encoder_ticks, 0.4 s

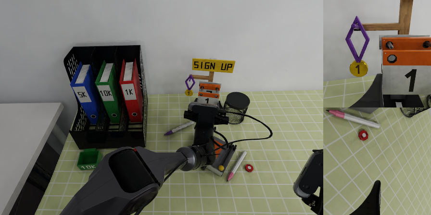R joints 9 38 -24 -13 40 -44, 198 -301 165, 66 -5 -75, 63 -50 59, 83. L joints -55 143 -96 -54 -53 34, 473 -118 106, 97 -25 -6, -25 -97 3, 72. Camera 23 24 591, 67 4 -74, 0 -100 -5
2146,2477,1774,1902,2507,1553,83,1419,3679,957,1432,1449,2430,72

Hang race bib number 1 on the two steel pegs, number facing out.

2146,2477,1774,1902,2507,1553,82,1421,3673,949,1436,1447,2428,66
